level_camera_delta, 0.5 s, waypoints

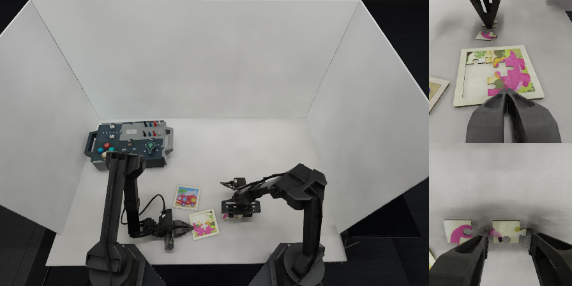R 115 1004 322, -1 100 0, 100 1 2, 38. L -80 1004 269, 92 36 14, 15 0 -99, 0. Camera 1018, 1 83 56, 100 -2 0

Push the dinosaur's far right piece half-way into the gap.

R454479501499489500501 L497516501498500506500
